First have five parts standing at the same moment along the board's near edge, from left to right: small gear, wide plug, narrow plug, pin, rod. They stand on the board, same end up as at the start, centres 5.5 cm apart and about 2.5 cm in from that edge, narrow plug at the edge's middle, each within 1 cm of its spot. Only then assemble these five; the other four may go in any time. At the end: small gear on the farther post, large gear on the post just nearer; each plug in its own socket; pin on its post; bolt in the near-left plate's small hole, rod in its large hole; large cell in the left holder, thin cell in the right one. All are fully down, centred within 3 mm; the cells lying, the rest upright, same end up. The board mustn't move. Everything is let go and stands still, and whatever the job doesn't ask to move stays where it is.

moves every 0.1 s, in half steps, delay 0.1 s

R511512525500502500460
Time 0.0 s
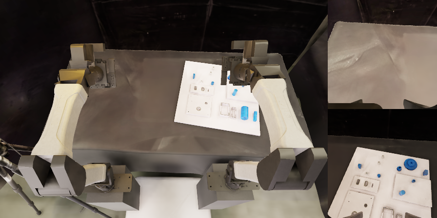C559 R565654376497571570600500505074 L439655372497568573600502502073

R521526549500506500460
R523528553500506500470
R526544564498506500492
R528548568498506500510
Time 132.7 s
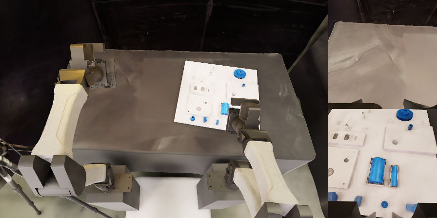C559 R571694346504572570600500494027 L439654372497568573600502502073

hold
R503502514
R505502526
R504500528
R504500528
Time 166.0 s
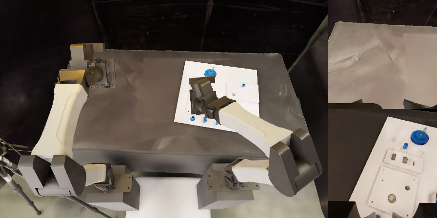C559 R534685362490574566599499515029 L439654372497568573600502502073

R490516461508510504500
R486512467508508504500
R489502479512508507500
R491496485512508509500
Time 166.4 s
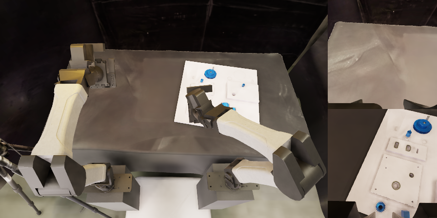C559 R532690355492575565599498514029 L439654372497568573600502502073

R492492492512508509500
R494492502512506509500
R494496508512506509500
R495500510512504509500
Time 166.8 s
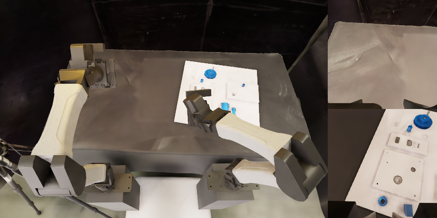C559 R532692352494575565599497513029 L439654372497568573600502502073

R493502512512504509500
R491500514514504509500
R491496514512504509500
R491492514512502509500
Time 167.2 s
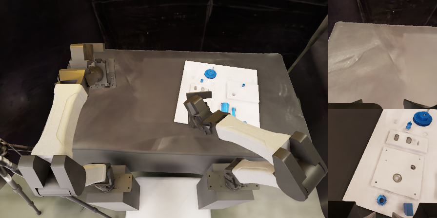C559 R532694352494575566599498512029 L439654372497568573600502502073

R489490511512502507500
R491490512510502507500
R491490512510502507500
R493490510510502507500
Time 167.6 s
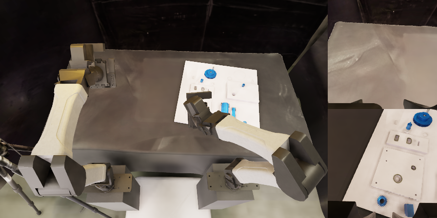C559 R532695352493574567599498512029 L439654372497568573600502502073

R493490510508502506500
R496492506506502504500
R496490506506502504500
R498492502
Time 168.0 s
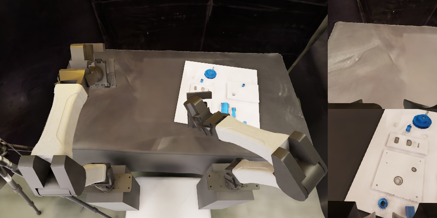C559 R531694353493573568599499511029 L439654372497568573600502502073

R500494500
hold
hold
hold
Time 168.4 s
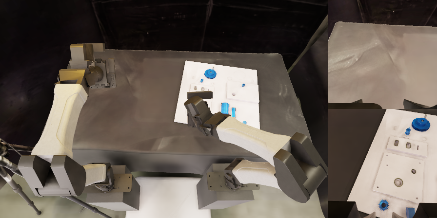C559 R531693354492571570599501510029 L439654372497568573600502502073

hold
R499506510
R501510518
R499512524498498498500
R499512524
R497512520
R493510518
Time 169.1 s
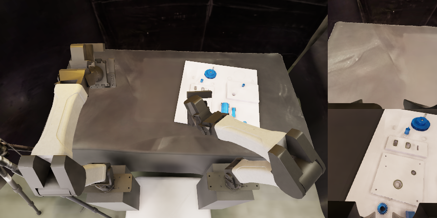C559 R532695356494571570600499509029 L439654372497568573600502502073

R491514516
R493518514
R495520512
R500518508
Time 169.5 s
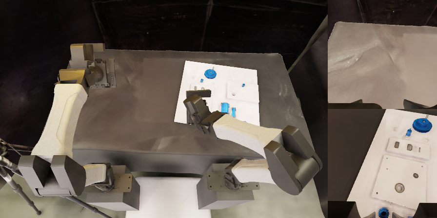C559 R531696357493570571600500510029 L439654372497568573600502502073

R500514504496496500500
R498510502496496500500
R500510502494496500500
R500512500494496500500
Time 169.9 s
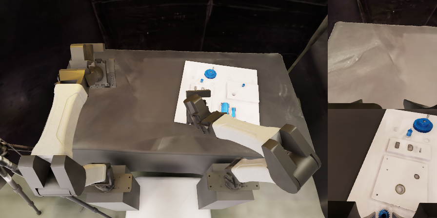C559 R531697358493570571600500510029 L439654372497568573600502502073

R500512500494496500500
R498508500
R498504502
hold
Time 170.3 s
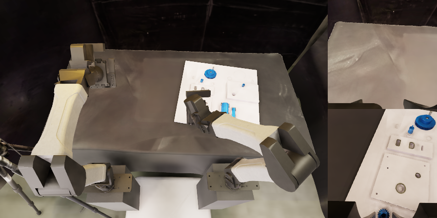C559 R531698358492572569599500511029 L439654372497568573600502502073

R500498504
R498496504
R498496502
R498496502
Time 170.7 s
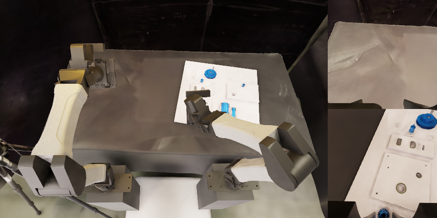C559 R531698358491572569599500512029 L439654372497568573600502502073

R498496502
R498496502
R498496502
R498496502
R498496502
R498496502
R500496502
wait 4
R502500500500502498471
R500500500500500498471
R502500500500502498483
R504502500500502498489
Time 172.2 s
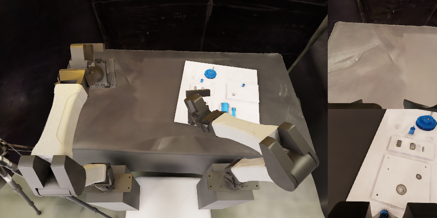C559 R531698358491572569599501512012 L439654372497568573600502502073

R504504498500502498489
R502504498500500500489
R500504498
R500504498
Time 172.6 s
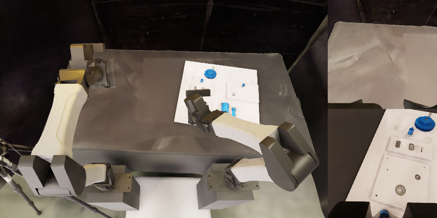C559 R531698359492572569599500511012 L439654372497568573600502502073

R500504496
R500504498
R500504498
R500504498
R500504498
R500504498
R500504496
R500504496
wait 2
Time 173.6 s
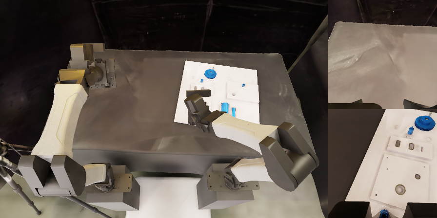C559 R531698359492572569599500511012 L439654372497568573600502502073

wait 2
R500490500
R500480498
R500466498
R500452498
R507432522
R513418547502502500490
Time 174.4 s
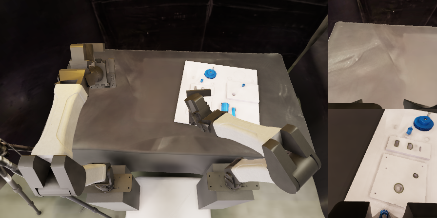C559 R531696358492572569599500511012 L439654372497568573600502502073

R524426565
R534440572
R536464568496496494490
R536480566492494492490
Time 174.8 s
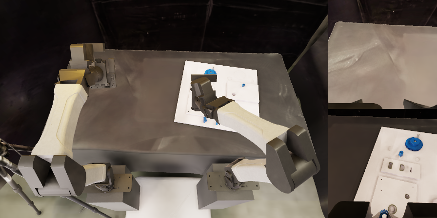C559 R535684370493569572600503507012 L439654372497568573600502502073

R534480570494494494490
R532476578496494496490
R532476580498494496490
R531478582500494496490
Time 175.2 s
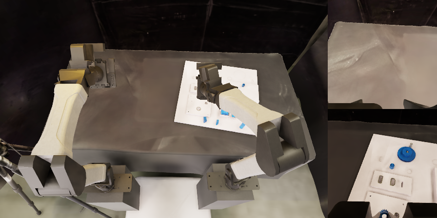C559 R541682383496570571600501505012 L439654372497568573600502502073

R531482582500494496490
R533484582500494496490
R533482586502494498490
R533482586
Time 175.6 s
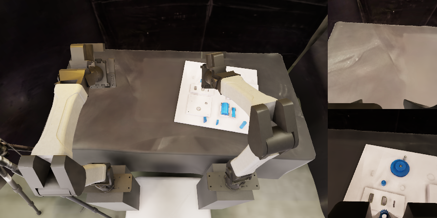C559 R547681396496570571600500505012 L439654372497568573600502502073

R533484588
R533486588500496498490
R533490584
R534496580498498496490
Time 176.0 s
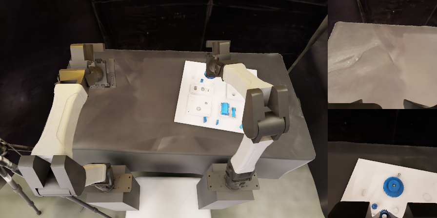C559 R551679409496569572600501505012 L439654372497568573600502502073

R536500578
R538504576
R540508576
R540510570
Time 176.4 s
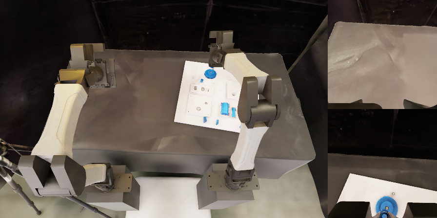C559 R557679425497568573600500504012 L439654372497568573600502502073

R535510560496498498490
R527512546494496498490
R517522523494496498490
R510530509494496498490
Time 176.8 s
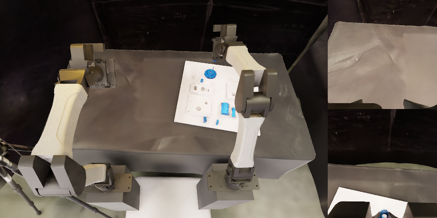C559 R561680434497567574600500504012 L439654372497568573600502502073

R506536498494496498490
R506534498494498498490
R508538500
R508538502
